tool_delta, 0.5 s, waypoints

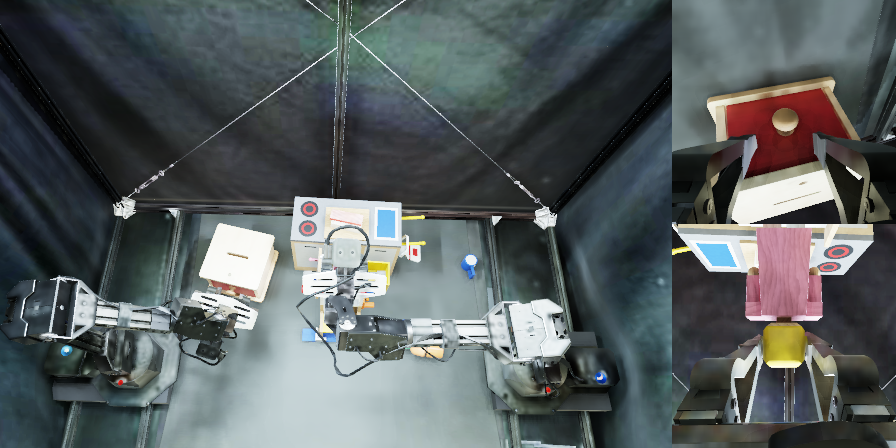R 36 899 378, 1 50 87, -100 1 1, 32. L -233 1158 373, -9 83 54, -94 -25 22, 44. Camera 1245, 2 90 44, 100 -2 0

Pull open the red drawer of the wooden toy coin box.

R535497522500500501468 L504500503499501501501
